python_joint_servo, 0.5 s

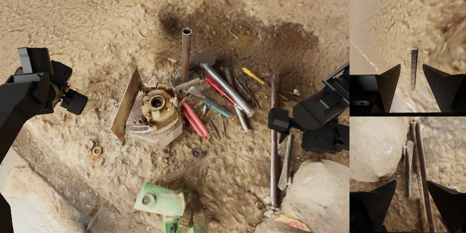R joints 27 71 41 -48 -13 -38, -13 -248 66, -21 22 -95, 84 54 -6, 65. L joints 30 144 124 -35 -18 35, 554 198 53, 63 -2 -78, -68 -49 -54, 48. Camera 63 101 592, 33 -24 -91, -61 -79 -1
right.servo_j([0.474, 1.240, 0.714, -0.838, -0.233, -0.655])
right.gripper.move(0.065)
left.servo_j([0.519, 2.514, 2.164, -0.607, -0.317, 0.612])
left.gripper.move(0.048)

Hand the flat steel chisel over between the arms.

right.gripper.move(0.066)
left.servo_j([0.519, 2.464, 2.104, -0.582, -0.293, 0.629])
left.gripper.move(0.056)
